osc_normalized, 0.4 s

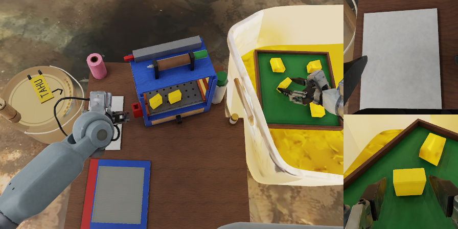R 608 -288 72, 61 53 -59, 66 -75 0, 57. L 494 307 42, 53 11 -84, 4 -99 -10, 101. Camera 94 79 969, 40 1 -92, 4 -100 0

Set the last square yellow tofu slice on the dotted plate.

[0.019, 0.015, -0.039, -0.002, -0.002, 0.005, 0.00, 0.000, 0.000, 0.000, 0.000, 0.000, 0.000, -1.00]
